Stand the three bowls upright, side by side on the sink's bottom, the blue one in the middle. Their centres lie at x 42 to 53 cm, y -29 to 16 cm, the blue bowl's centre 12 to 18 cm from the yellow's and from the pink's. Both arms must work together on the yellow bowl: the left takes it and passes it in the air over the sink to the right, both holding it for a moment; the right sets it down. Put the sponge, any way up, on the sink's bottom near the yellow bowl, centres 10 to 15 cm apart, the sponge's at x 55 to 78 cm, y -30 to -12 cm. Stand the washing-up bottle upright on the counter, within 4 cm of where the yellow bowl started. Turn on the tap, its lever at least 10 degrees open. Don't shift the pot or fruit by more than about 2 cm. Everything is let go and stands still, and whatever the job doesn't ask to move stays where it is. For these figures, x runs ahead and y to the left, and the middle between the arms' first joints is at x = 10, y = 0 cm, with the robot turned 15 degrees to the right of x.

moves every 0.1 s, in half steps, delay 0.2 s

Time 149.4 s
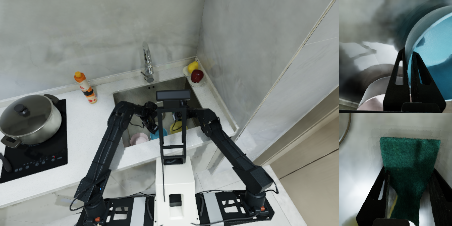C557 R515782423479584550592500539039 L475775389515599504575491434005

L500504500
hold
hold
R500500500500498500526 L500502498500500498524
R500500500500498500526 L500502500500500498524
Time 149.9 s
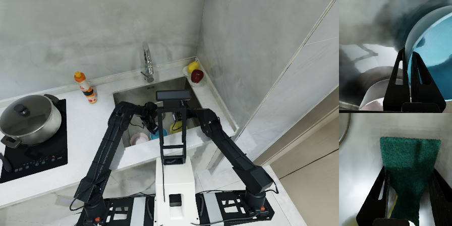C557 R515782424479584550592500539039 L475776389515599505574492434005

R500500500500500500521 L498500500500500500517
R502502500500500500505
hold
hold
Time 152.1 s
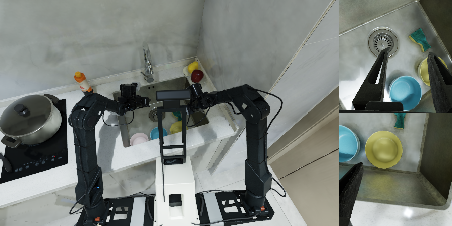C557 R532715389482588544592499540100 L468711408536561571593473477041

R525462457 L466468593532466472500
R513478480 L472476592528468475500
R504492489 L478484587525472478500
R501498496 L493502566514484486500
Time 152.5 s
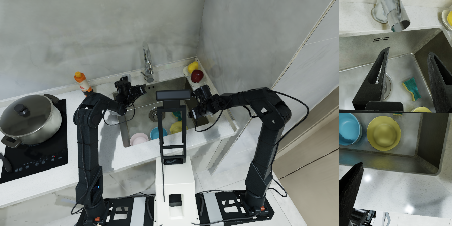C557 R538705379481588544592500539100 L461701426526535590590457491041

L502514550505494495500
L505514528
L502508510
L500504502
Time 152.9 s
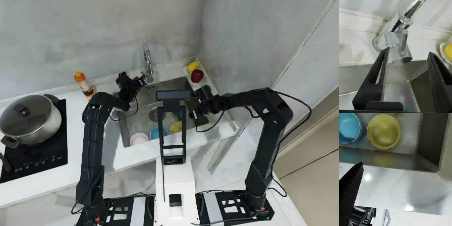C557 R538705378481588544592500539100 L459699438520524595587451495041

hold
hold
L505506517
L511512533500500502500
L513518542
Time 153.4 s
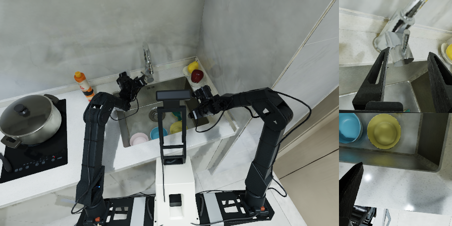C557 R538705378481588543592500539100 L459700439519524595587451495041

L516524546
L513524544
L510522539
L506518521500500502460
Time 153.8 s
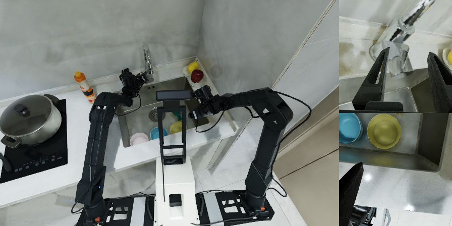C557 R538705378481588543592501539100 L462701447519524595587451495041

L503512508500500500460
L502506500500500500474
L498500500500500500492
L498502500500500500492
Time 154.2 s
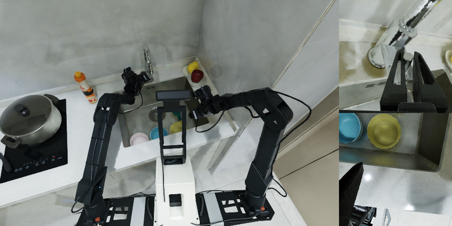C557 R538705378481588543592501539100 L463704451519524595587451495008

L498500500500500500492
L501504494501500506492
L506506485502502510492
L509508480502504514492
L513510478501504516492
L513512480501504518492
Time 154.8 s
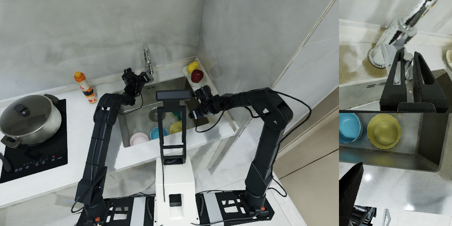C557 R538705378481588543592501539100 L463704450519522596588454493009

L515514479501506518492
L513514482501506518492
L513516482499504518492
L510514486498504512491
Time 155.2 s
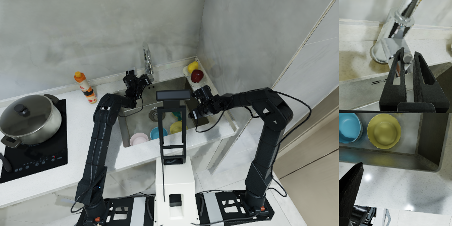C557 R538705378481588543592501539100 L465705447519522596593464490009

L507510491497504505491
L505510493
L505508495
L505508495
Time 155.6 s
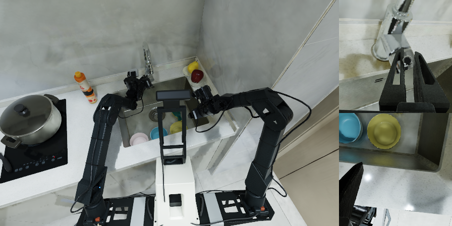C557 R538705378481588543592501539100 L466706445518522596594468489009

L505508495
L503508495
L503508495
L504506497
L502504498
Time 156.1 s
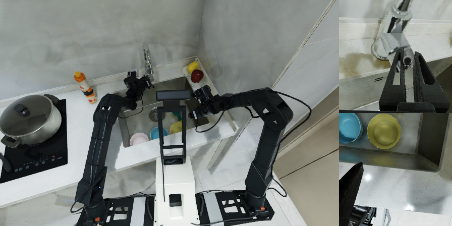C557 R538705378481588543592501539100 L466706445519523596594469489009

hold
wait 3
L500500500500500500532
L500500500500500500532
L500496502502498498522
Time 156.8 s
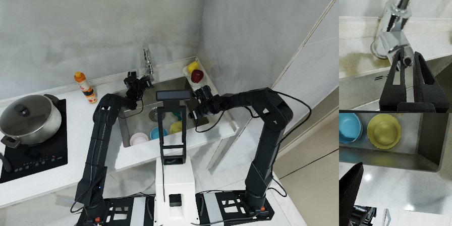C557 R538705378481588543592501539100 L466707445519524595595470488013

L499490504504498497505
L501492504
L500494502
L500496502
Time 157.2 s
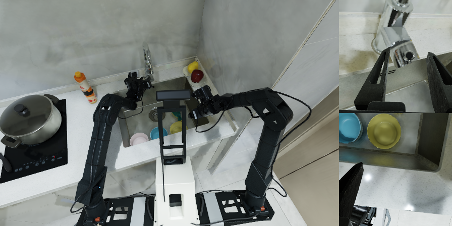C557 R538705378481588543592501539100 L466708444519525595595471489039

L495492483
L492488463
L470480438496498503540
L449464425497494505540
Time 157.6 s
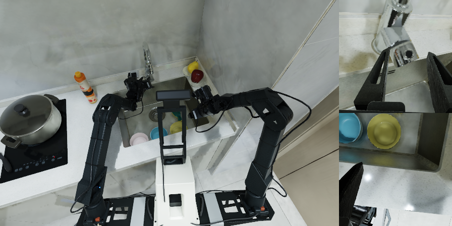C557 R538705378481588543592501539100 L466708442519525595595470489039

L413452427493490507540
L384446436489488510528
L367444443490484512515
L367444445490484512505
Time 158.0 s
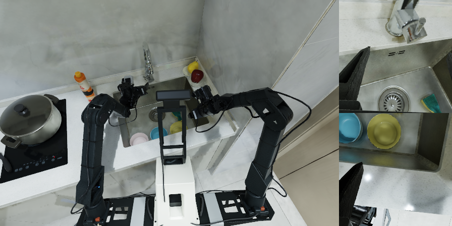C557 R538705378481588543592501539100 L456706429515532594596473494090

L371448444488486512500
L371450444486484514500
L372450446488484514500
L376450445488486514500
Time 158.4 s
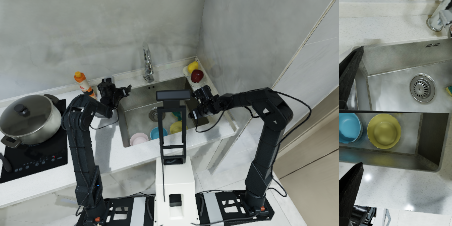C557 R538705378481588543592501539100 L431699418503542590598482506100

L373454444488484514500
L375456443488484514500
L386460450488486514500
L400464458490488512500
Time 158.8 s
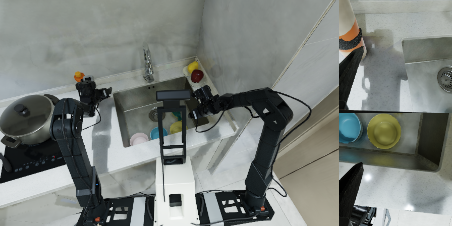C557 R538705378481588543592501539100 L407693407491552585598491516100

L429468477493492509500
L449478488495494509500
L475488498
L488494498
